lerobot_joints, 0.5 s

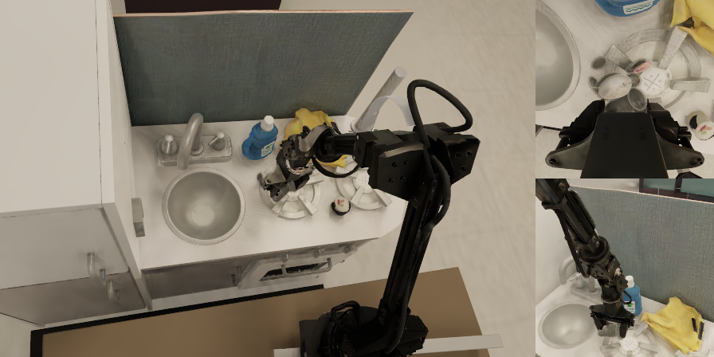R joints 10 33 28 3 30 -11, 291 52 70, -1 0 -100, 34 -94 0, 45. Camera -6 249 765, 40 -21 -89, -6 -98 21
{"j1.pos": 10.2, "j2.pos": 32.9, "j3.pos": 27.9, "j4.pos": 2.7, "j5.pos": 29.8, "j6.pos": -11.1, "grip.pos": 80}

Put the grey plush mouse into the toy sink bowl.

{"j1.pos": 24.0, "j2.pos": 36.5, "j3.pos": 22.3, "j4.pos": 3.0, "j5.pos": 31.1, "j6.pos": 7.5, "grip.pos": 0}
